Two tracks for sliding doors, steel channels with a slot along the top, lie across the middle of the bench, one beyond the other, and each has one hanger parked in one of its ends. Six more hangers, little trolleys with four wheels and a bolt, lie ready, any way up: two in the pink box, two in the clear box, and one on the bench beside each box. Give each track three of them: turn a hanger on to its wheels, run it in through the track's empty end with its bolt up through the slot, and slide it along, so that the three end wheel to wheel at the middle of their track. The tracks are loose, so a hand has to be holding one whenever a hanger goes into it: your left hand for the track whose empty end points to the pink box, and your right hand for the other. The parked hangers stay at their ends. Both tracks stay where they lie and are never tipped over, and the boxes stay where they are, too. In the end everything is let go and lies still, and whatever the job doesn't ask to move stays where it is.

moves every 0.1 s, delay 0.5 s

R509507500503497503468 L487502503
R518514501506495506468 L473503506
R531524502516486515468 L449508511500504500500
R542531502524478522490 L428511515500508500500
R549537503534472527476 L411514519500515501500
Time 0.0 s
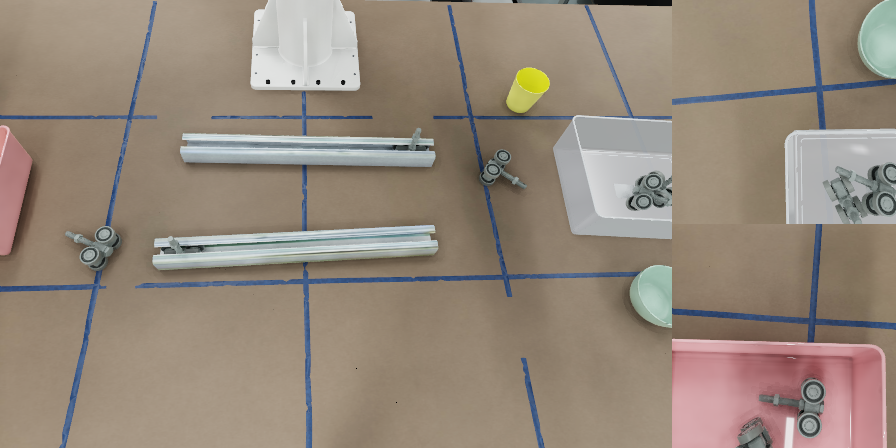C565 R296655338506599492401505488087 L707646350505600502400505504087

R554540504541467530490 L400516521501521501500
R551541506542468528500 L393517523501527501500
R547541508542471525500 L390518524501531502500
R533538510532478518500 L388518524501535502500
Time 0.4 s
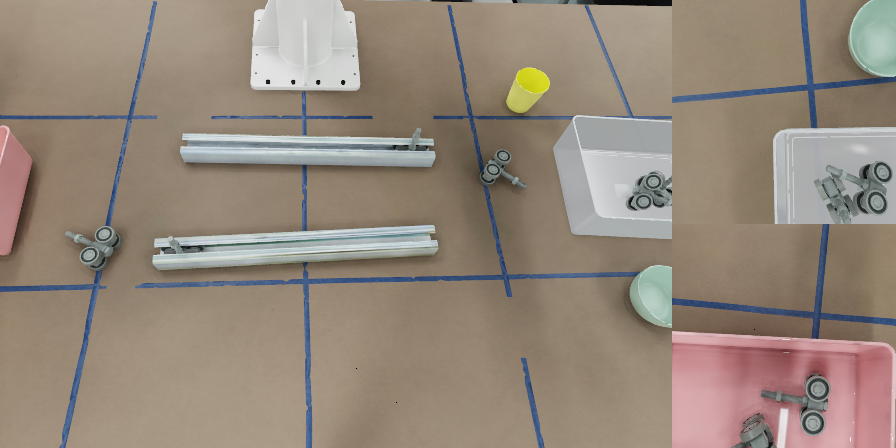C565 R300660338499600500402499482066 L699648351505600502400505505087

R520535512523485512500 L387518525501536502500
R511525510514491507500 L387518525501537502500
R505517507508495504500 L387518525501538502500
R502510504504498502500 L387518525500538502500
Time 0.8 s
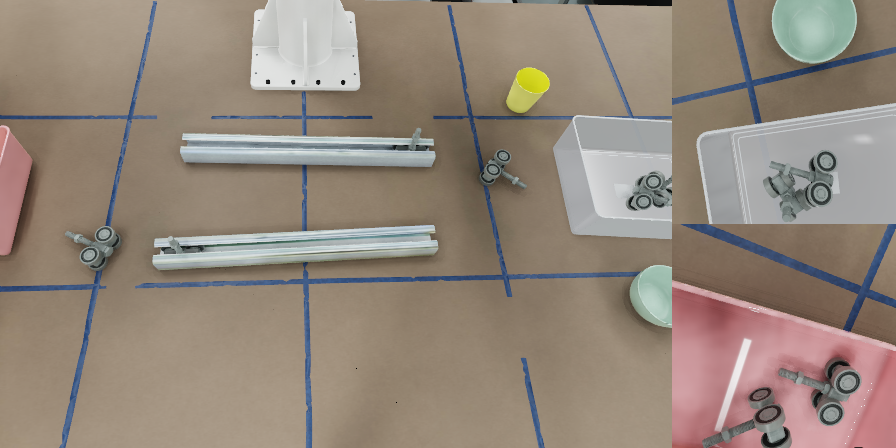C565 R312670339472592528412487455056 L675652356504600502403504523087

R501505502 L387518525500538502500
R501502500 L386518525500538502500
L386518525500538502500
L385518525500538502500
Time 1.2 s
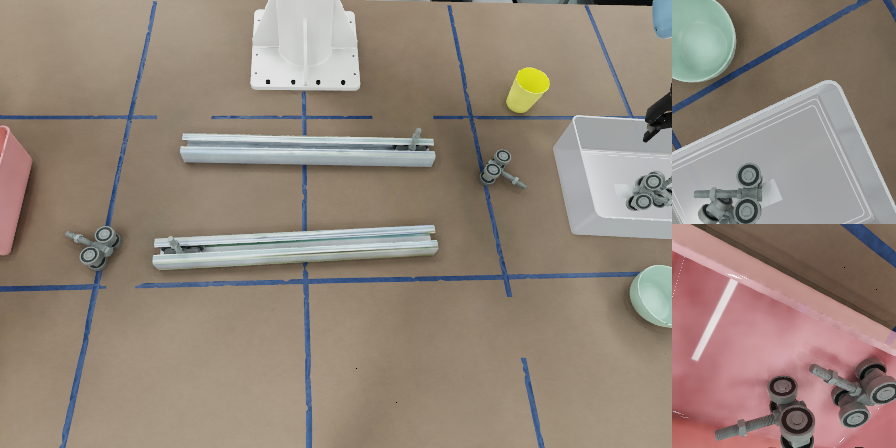C565 R317677341459582540419488443056 L648656362503600501414502551087

L386518525500538502500
L386518525500538501500
L386517525500538501500
L386517525500537501500
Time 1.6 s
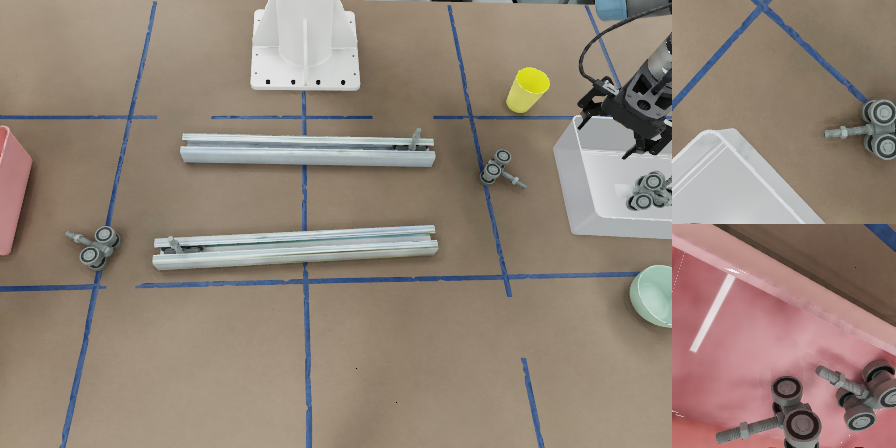C565 R317678342459581541419488442056 L622661368502600501434501575087

L386517525500535501500
L386517525500530501500
L386518525500526501500
L388519525500518501500
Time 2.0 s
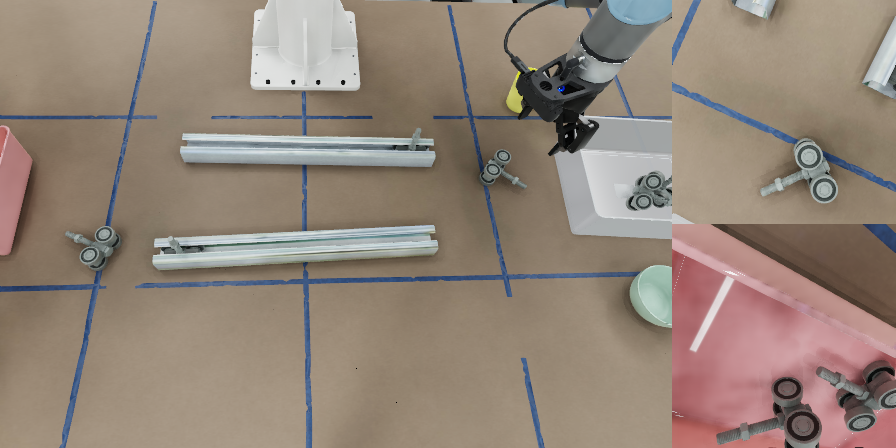C565 R317678341458581542419488442056 L595665374501600501461500592087

L389519525500512501500
L402524522500507501500
L415530519500504500500
L440534514
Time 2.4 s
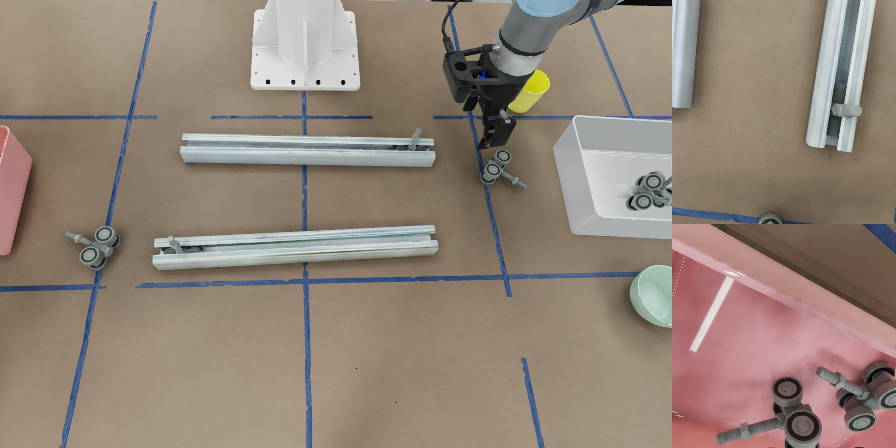C565 R317678341458581542419488442056 L567670379501600500488500599087

L460538509
L477530505
L487521503
L493512502
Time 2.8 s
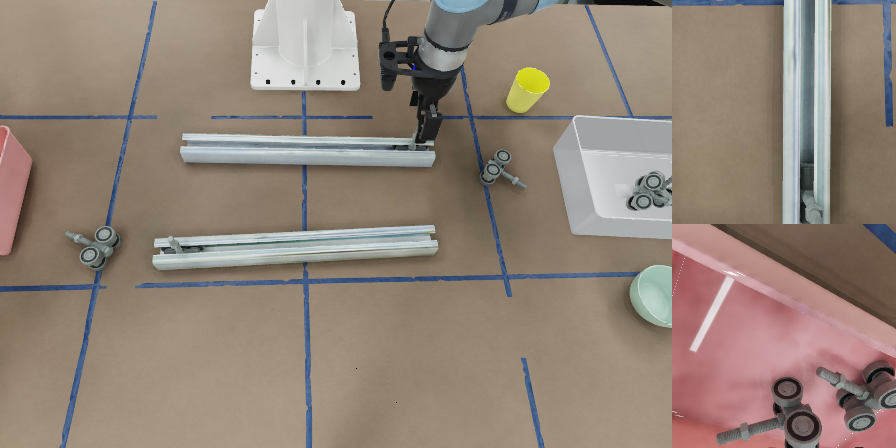C565 R317678341458581541419488442056 L542675385500600500498500600087

L497506501
L498503500
hold
hold
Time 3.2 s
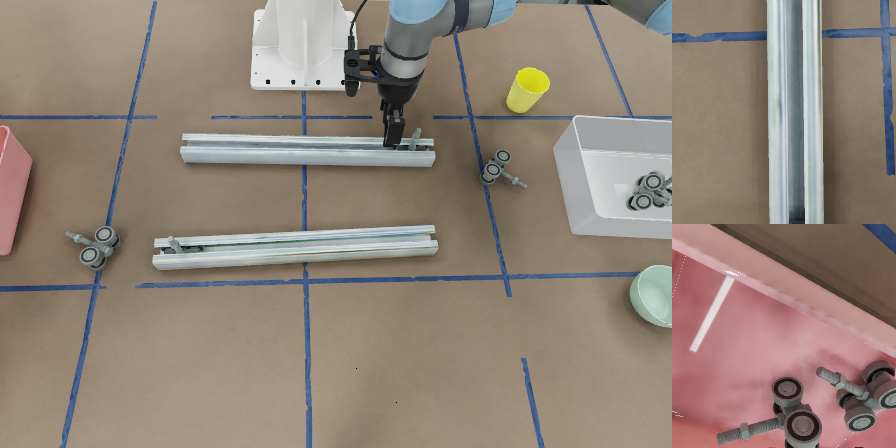C565 R317678341458581541419488442056 L533683387500600500499500600087

hold
hold
hold
R496509504 L500513500
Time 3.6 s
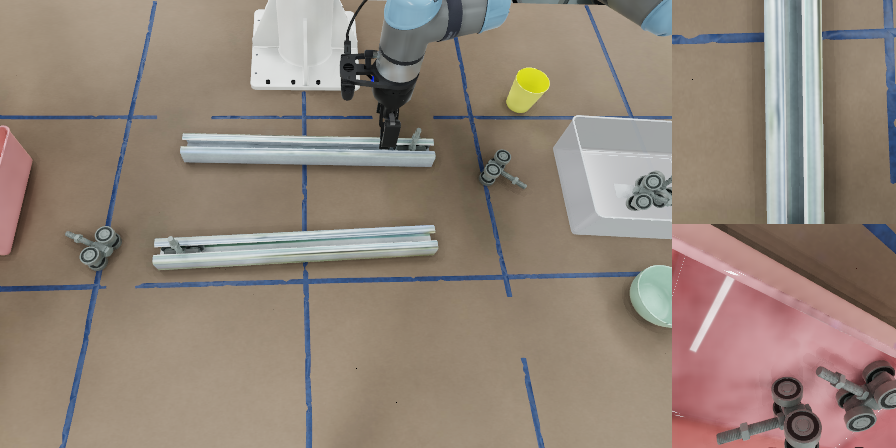C565 R317678341458581541419488442056 L532684387500600500499500600087

R491517509499499500500 L500528500
R487524512 L500540500
R485529515499498500500 L501548500
R486528514 L502546500
R487527513 L502542500
R488525512 L502531500
R489523511 L502520500
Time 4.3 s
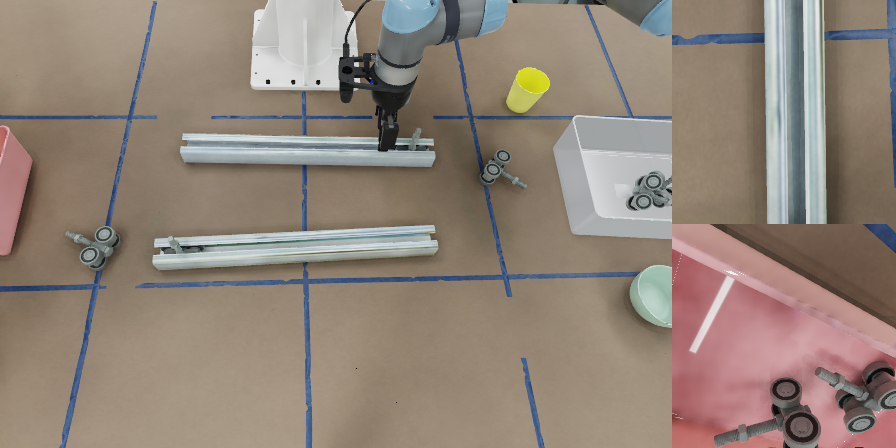C565 R316680342458581541420488442056 L532688387500600500499500600087

R492517509500500500485 L501511500500500500460
R495511506500500500485 L501506500500500500460
R498506504500500500460 L501503500500500500460
R499503502500500500460
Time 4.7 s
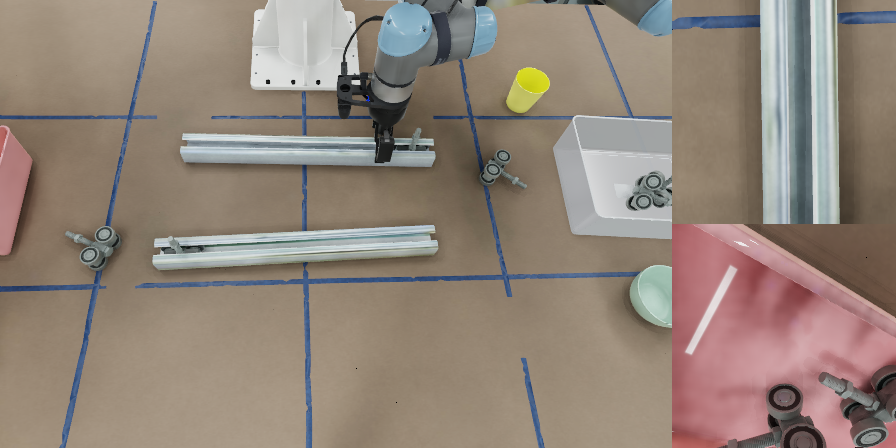C565 R312687345458582540420488441056 L532699387500600500499500600087

R500502502500500500460 L501500500500500500460
R500501501500500500460 L501500500500500500460
R500501501500500500465 L501499500500500500460
R501499501500500500465 L501499500500500500460
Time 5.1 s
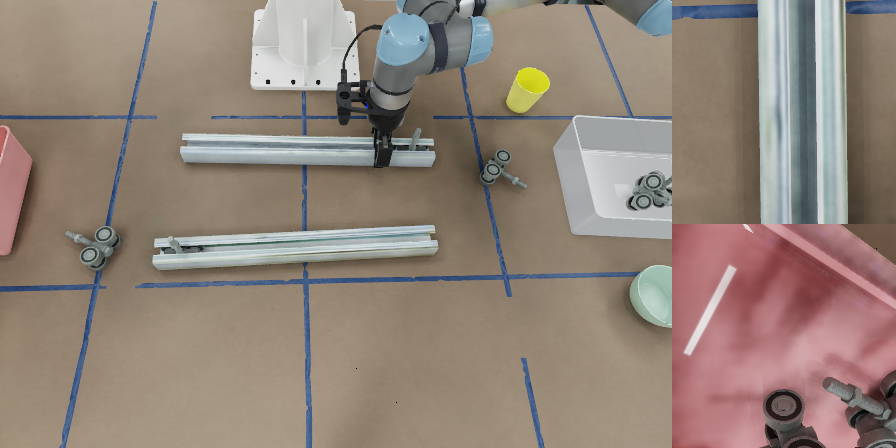C565 R311690347458582539420488441050 L532701387500600500499500600077

R501499501500500500465 L501499500500499500460
R501499500
hold
hold
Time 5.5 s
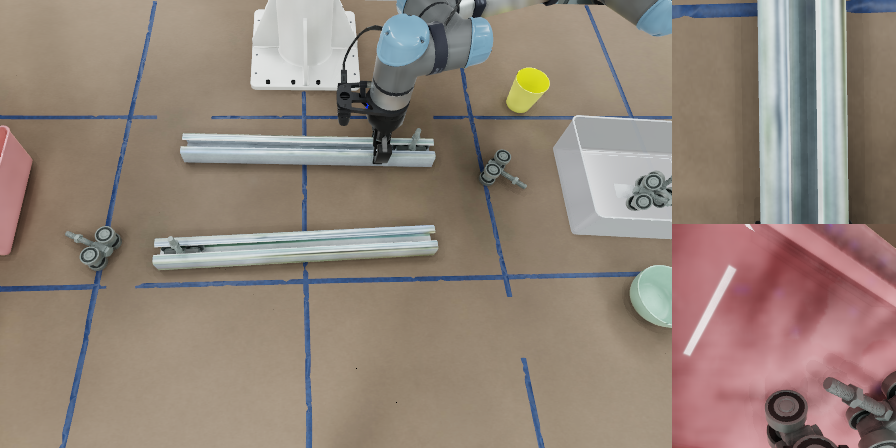C565 R310691347458582539420487441035 L532701387500600500499500600054

hold
R500485500
R501472500
R509451503494500499490
R517434505488501497490
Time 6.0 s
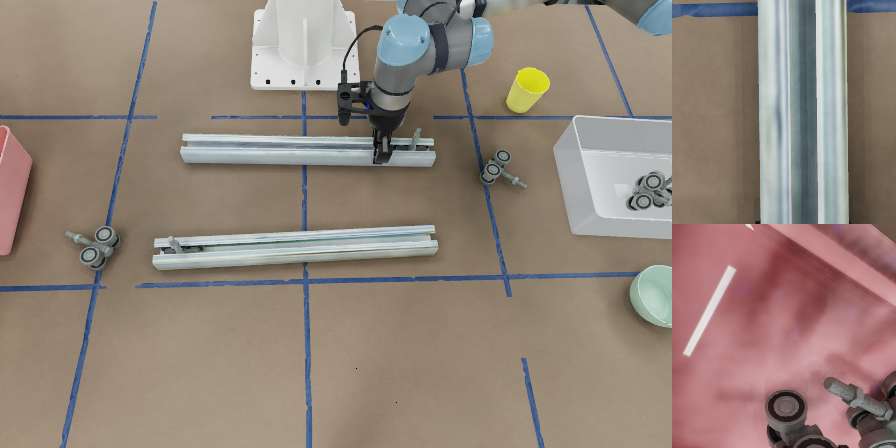C565 R310691347458582539420487441035 L532701387500600500499500600054

R535427512475504493490
R551424518463506489490
R568433525453508484490
R582442530447510481490
R593458534444510478490
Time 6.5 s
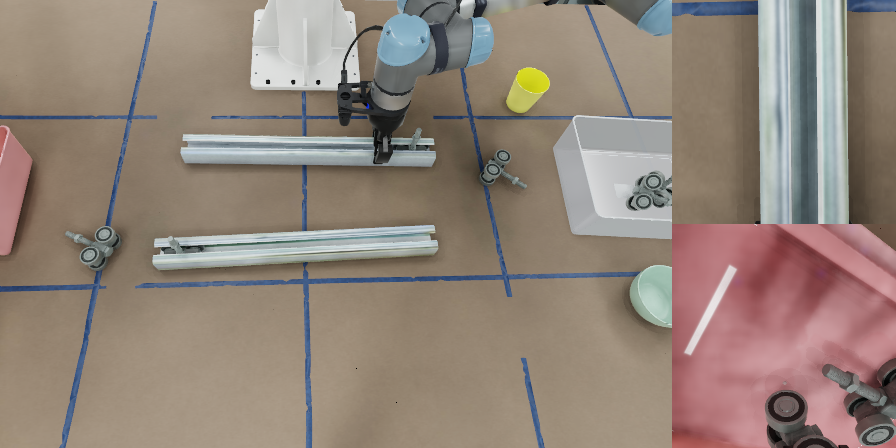C565 R312683348459583538420487441035 L532701387500600500498500600054

R600470536444510475490
R600487536446510473490
R599500535448510471490
R589516531451509470490
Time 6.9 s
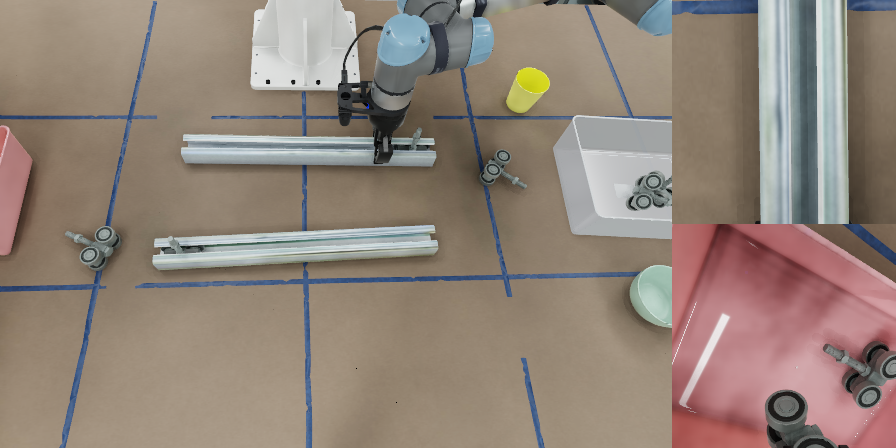C565 R323668352467594511416477451035 L532701387500600500498500600054

R580529528454508469490
R571546526456506469490
R559559522457505469490
R548566519465504474490
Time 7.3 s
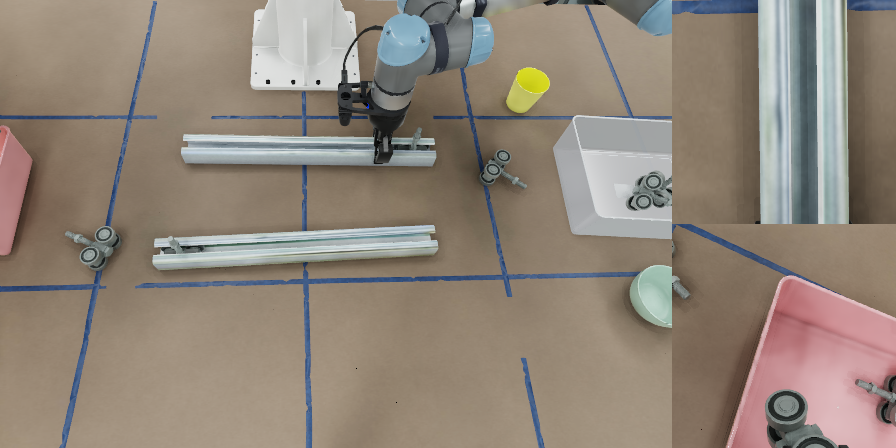C565 R346664360483593469409473469035 L532701387500600500498500600054

R539570517471502479490
R529560514481501485490
R519550510488500491490
R512538506494500495490
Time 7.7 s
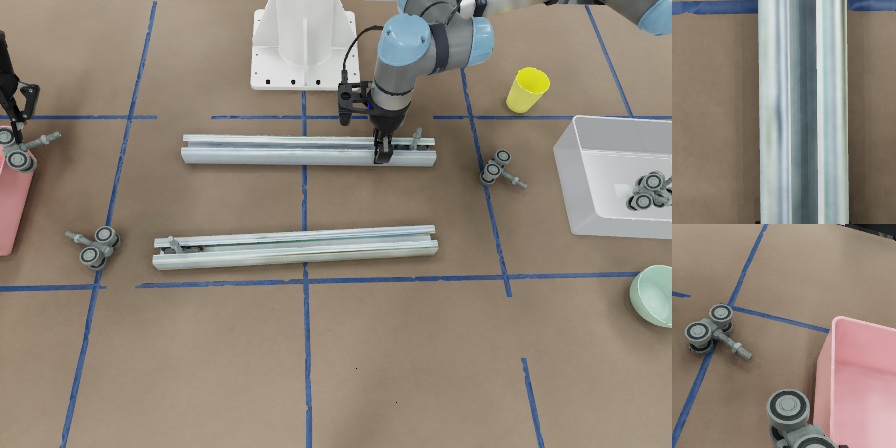C565 R364673366499577436402485484035 L532701387500600500498500600054

R507530503497500497490
R504520501498500498520
R503512500499500499520
R502506500499500499520
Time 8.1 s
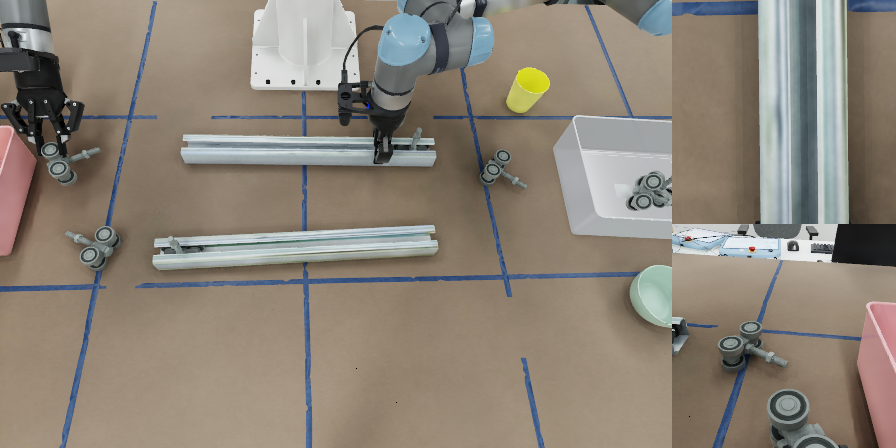C565 R372689370509560420401498488035 L532701387500600500498500600054

R502503500500500500520
R501493510500500500520
R499485521500500500508
R506479526504506498483
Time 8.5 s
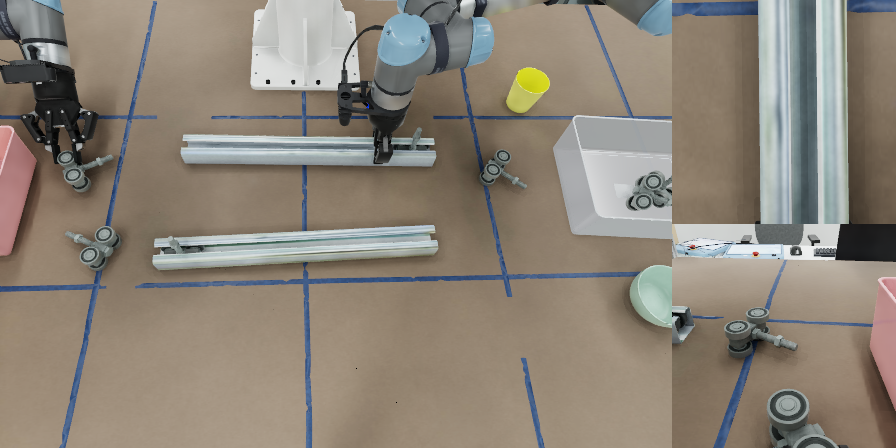C565 R373696370510558419401500488035 L532701387500600500498500600054

R513476527507512497483
R524479520514527494483
R531484513520541493490
R536487506521554493490
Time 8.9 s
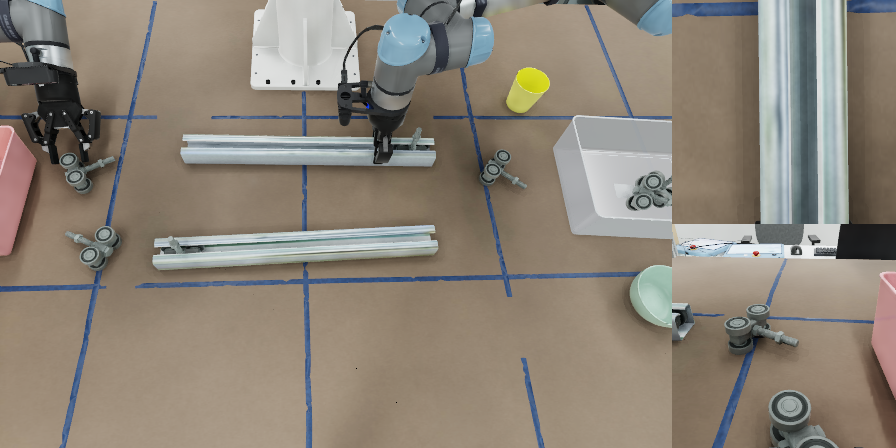C565 R374696372510558419401500488055 L532701387500600500498500600054

R539487502520563494500
R539487500514569497500
R540485499509573500500
R539486498503569504500
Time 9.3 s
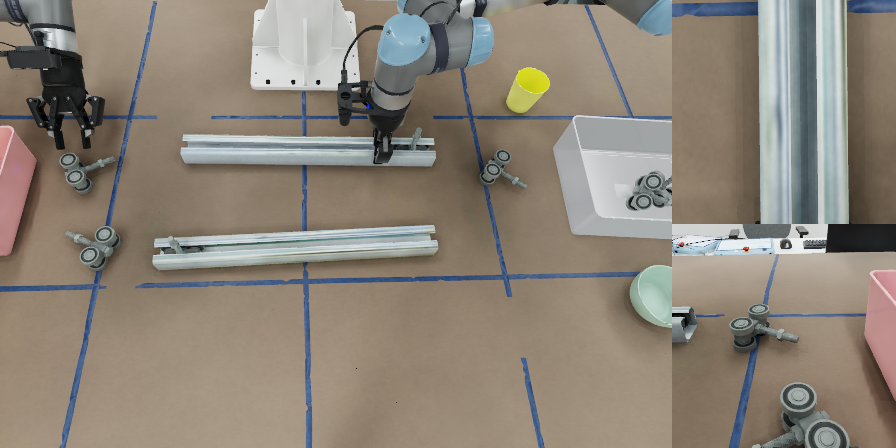C565 R378691378501564423400503501038 L532701387500600500498500600054

R539487497498565508500
R527494494496550508500
R516501492496536507500
R508503493497522505500
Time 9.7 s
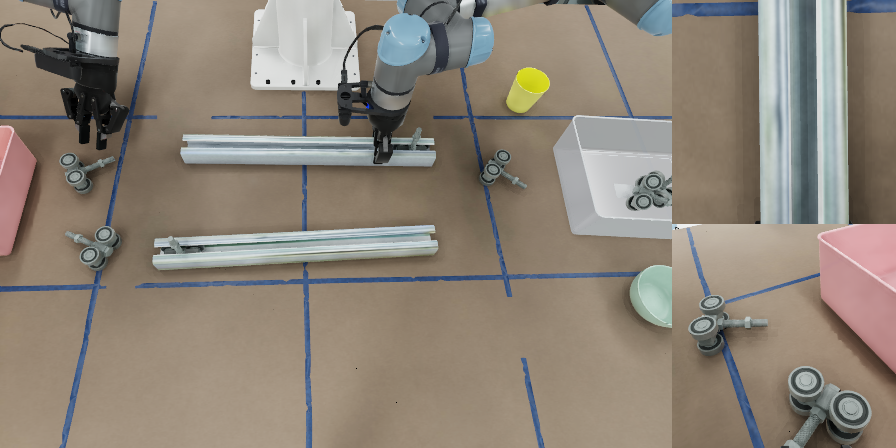C565 R387691378469576442414503551039 L532701387500600500498500600054

R503503494498512503500
R500502496499506502500
R500501497
R499500498
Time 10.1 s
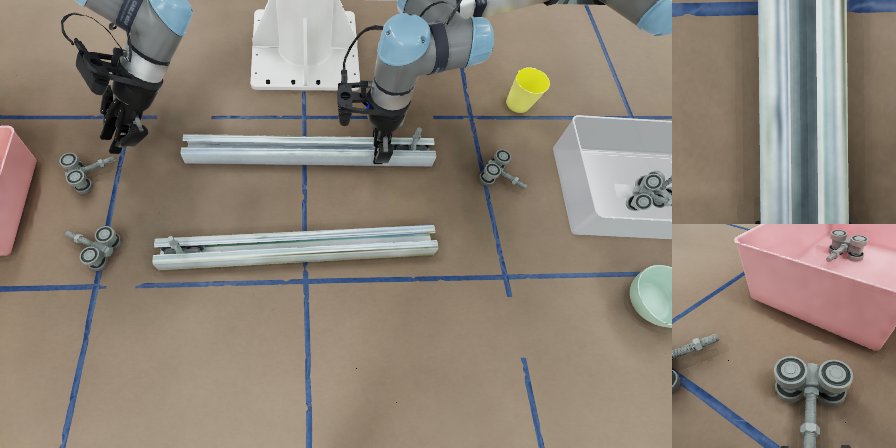C565 R394689378443573463445500583039 L532701387500600500498500600054

R499499498
R499499498
hold
hold
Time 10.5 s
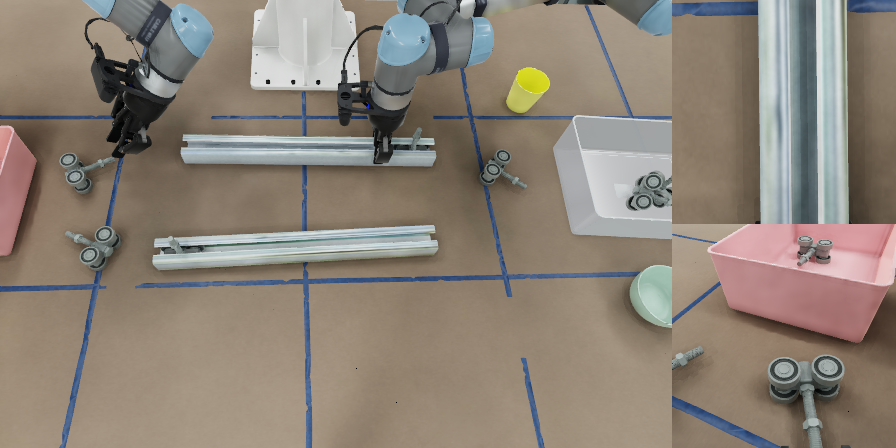C565 R396690377436571470457500590039 L532701387500600500498500600054

hold
hold
hold
R492507500500497500500
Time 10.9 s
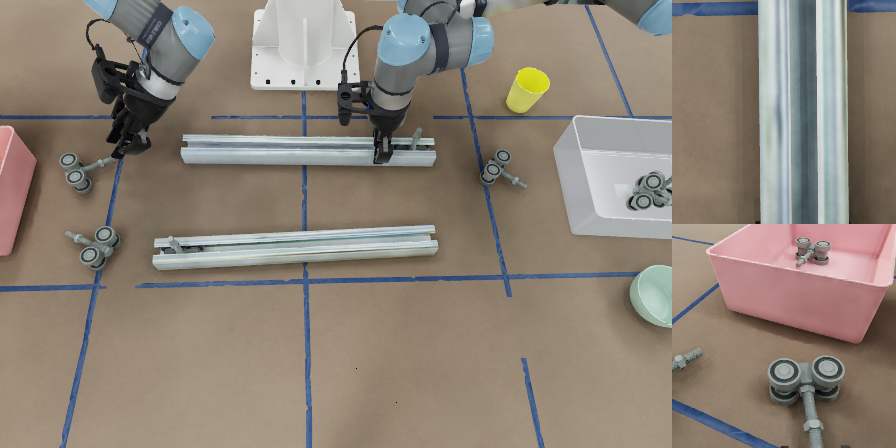C565 R396690376436570470458500591039 L532701387500600500498500600054

R484513500500494500500
R477520499500492500500
R472525498500491500500
R473525497500493500500
R475524496500495500500
R478522495
R481520494
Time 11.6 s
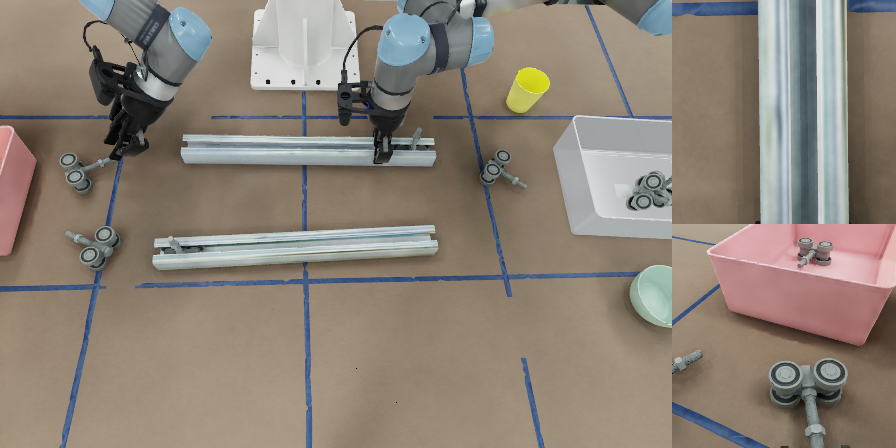C565 R393692376436570468455500590039 L532701387500600500498500600054

R487514496500499500484
R492509497500500500484
R495504498500500500461
R497502499500500500461
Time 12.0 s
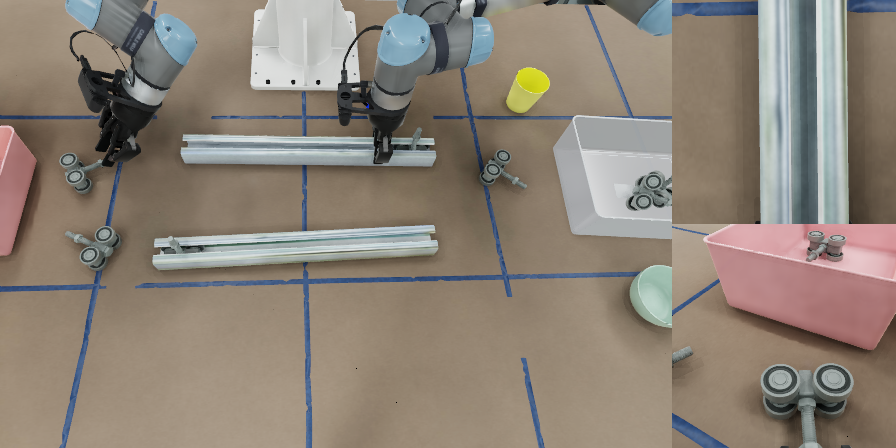C565 R387697375438571465451500587039 L532701387500600500498500600054

R498501499500500500467
R499500500500500500477
R499500500500500500482
R499500500500500500482
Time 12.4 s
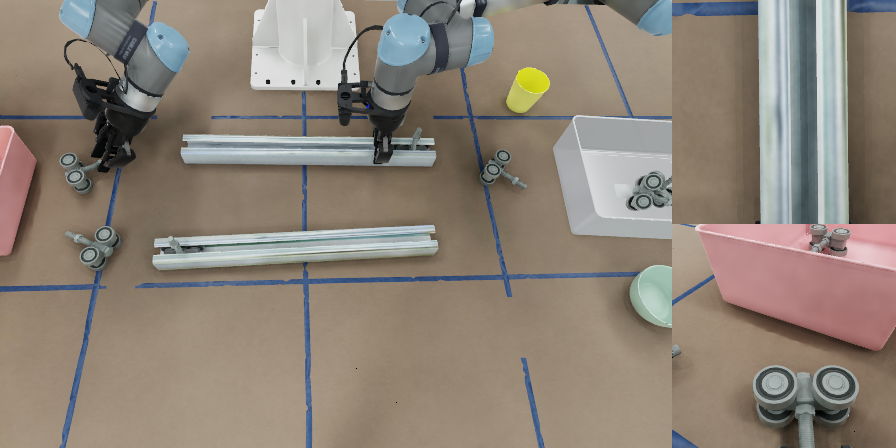C565 R384701374439571464450500587033 L532701387500600500498500600054

R499500500500500500482
hold
hold
hold
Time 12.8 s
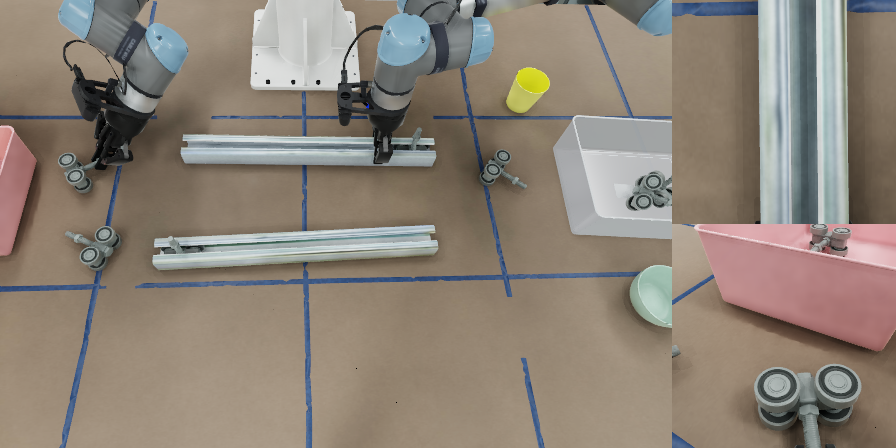C565 R384701374439571464450500587018 L532701387500600500498500600054

hold
R501489501501500500490
R501477501503499500490
R504469502514496497490
R507463504526492495490
R513466507539487490490
R518469511549483487490
R524475513554479482490
R528478515556477479490
R533481516556475475490
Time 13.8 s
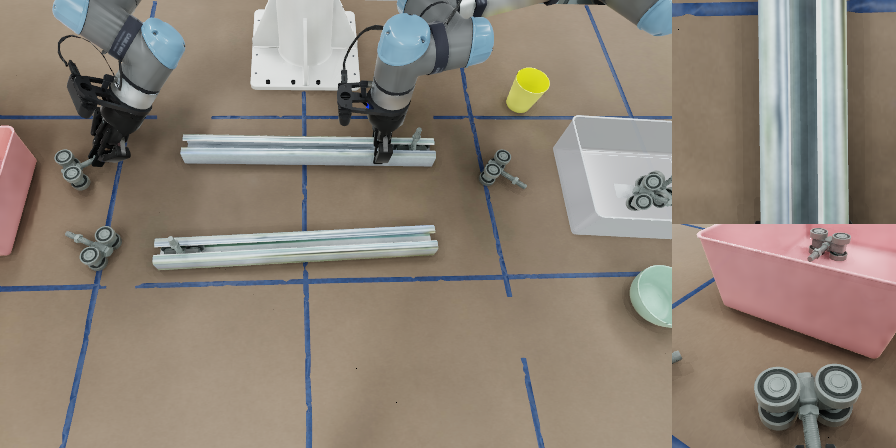C565 R384696374440573468449495586018 L532701387500600500498500600054

R534482516555475472490
R534483516554474468490
R534483516553475466490
R535484516551476462490
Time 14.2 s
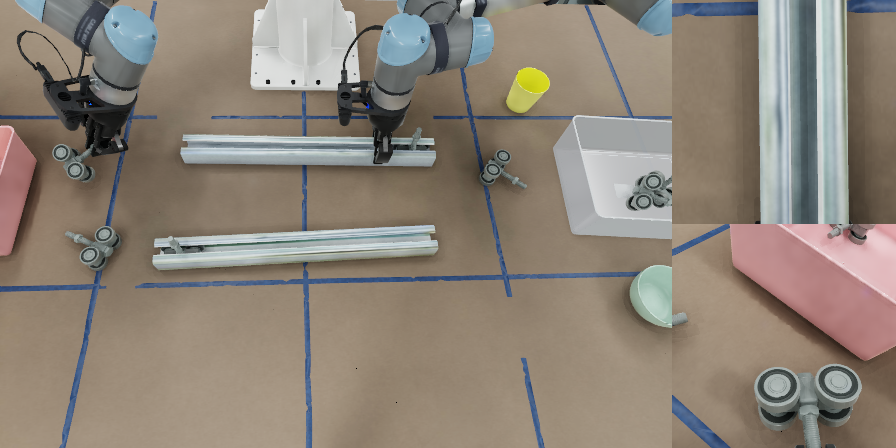C565 R387689377451587494436468570018 L532701387500600500498500600054

R535484515549477460490
R538490514544480461490
R540495512538483462490
R538504509527489472490
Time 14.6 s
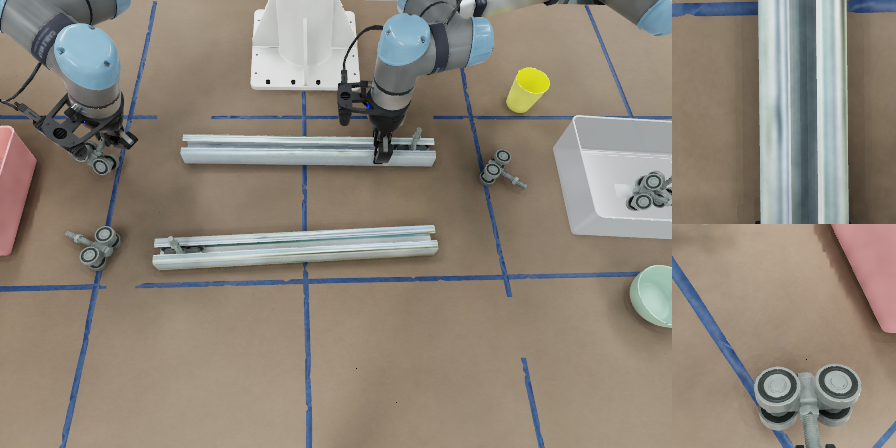C565 R395686381469591529416460537018 L532701387500600500498500600054

R535512506518493480490
R525511503510496488490
R517509502505498494490
R510506502503499497490
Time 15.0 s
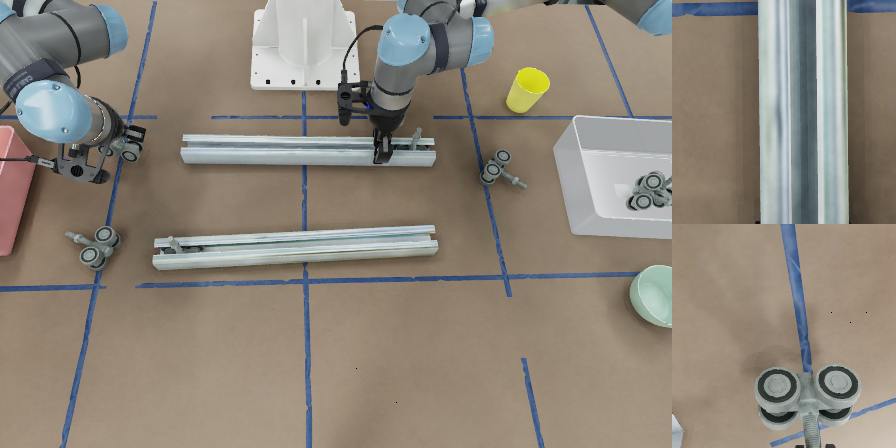C565 R402683385488579560402480506018 L532701387500600500498500600054

R506503502
R504501501
R503500501
R503500501
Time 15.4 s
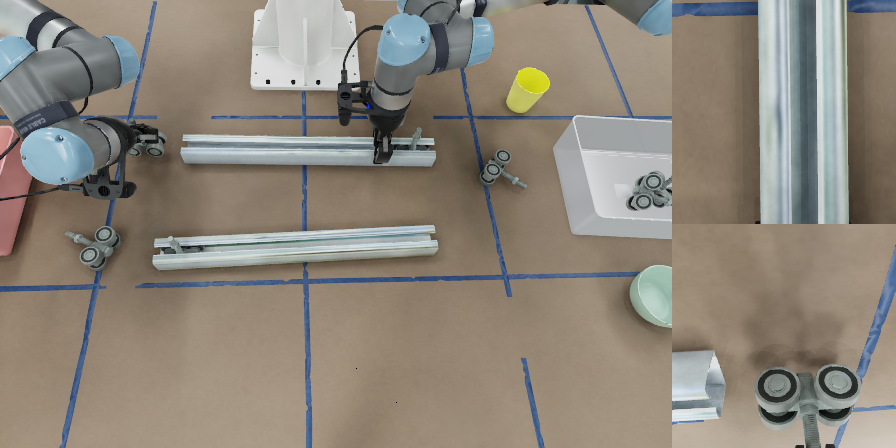C565 R409685386496571570400496499018 L532701387500600500498500600054

R502500501
hold
hold
hold
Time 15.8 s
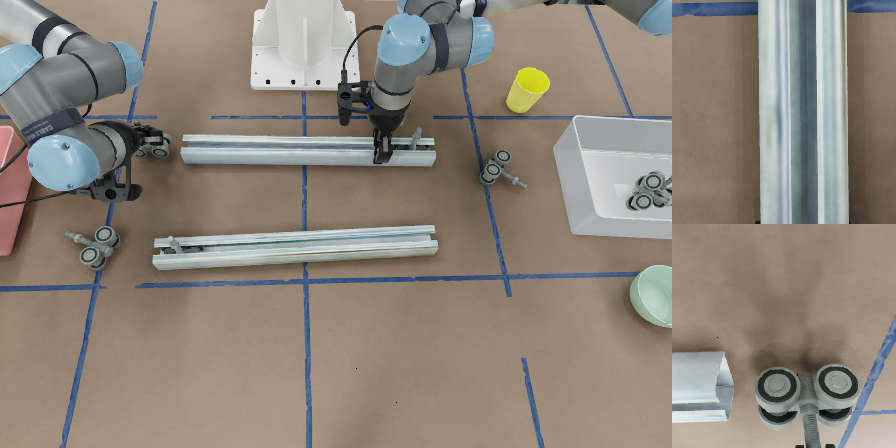C565 R411686387497570571400497499018 L532701387500600500498500600054

hold
hold
R505503500499500501490
R510506500498500502490
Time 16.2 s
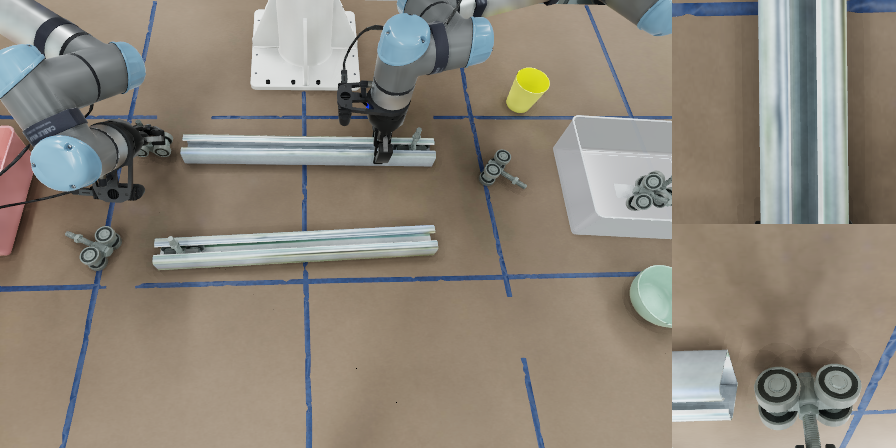C565 R411686387497570571400497499018 L532701387500600500498500600054

R516509500498500503490
R521510500498500503490
R524508500
R525505501
R527503501
R529502501
R534501500
R538501500
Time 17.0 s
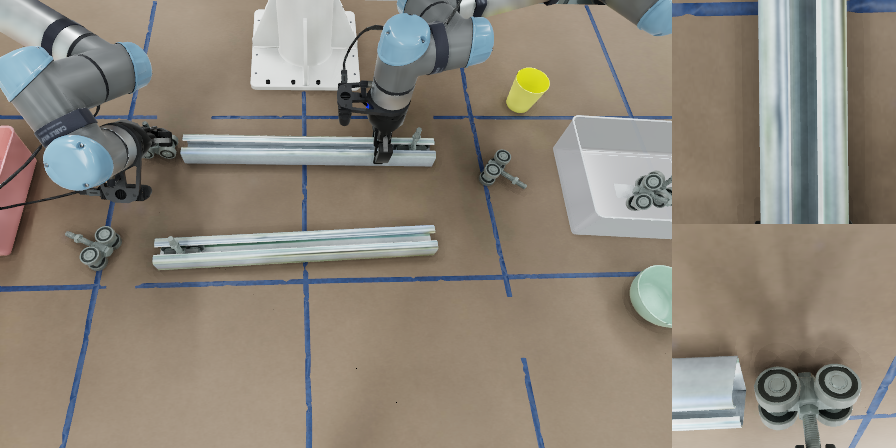C565 R415688387495571570400494499018 L532701387500600500498500600054

R543500500
R546500501
R546500501
R544500501
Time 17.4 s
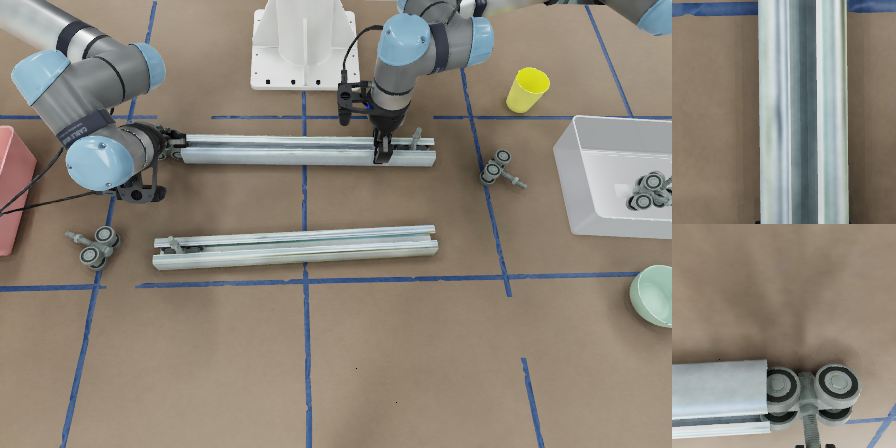C565 R422689387495571570400494499018 L532701387500600500498500600054

R533500501
R522500501
R513500500
R507500500
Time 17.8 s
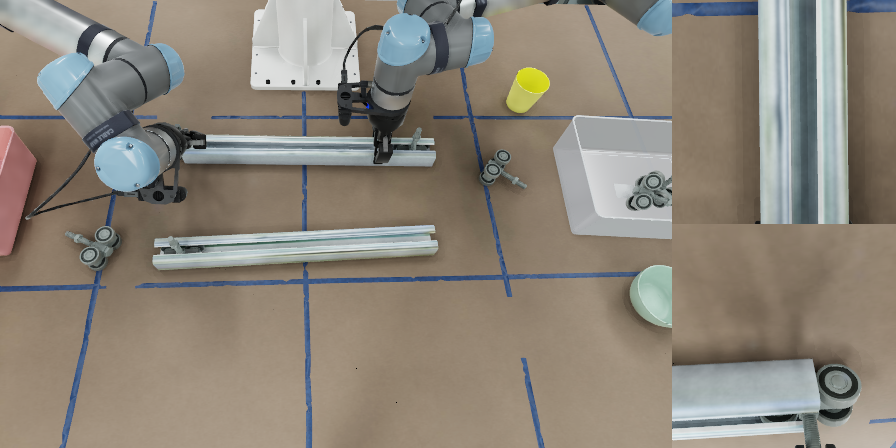C565 R432689387495571570400494499018 L532701387500600500498500600054

R503500500
hold
hold
R498500500
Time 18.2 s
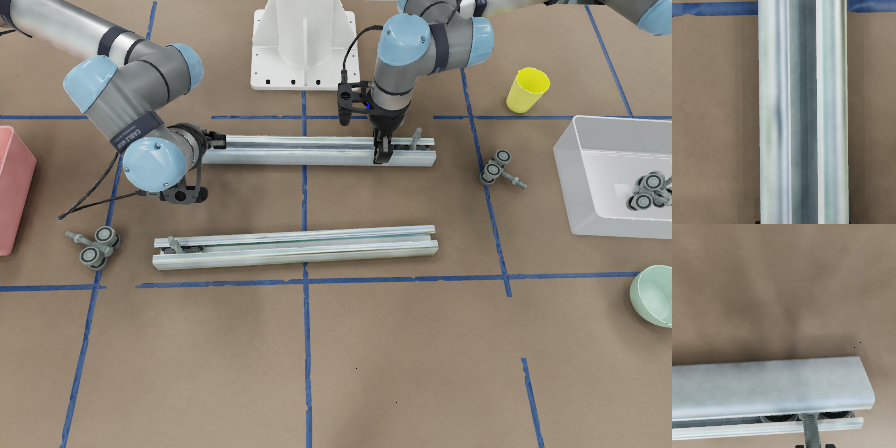C565 R439689387495571570400494499018 L532701387500600500498500600054

R497500500
R497500500
R498500500
hold
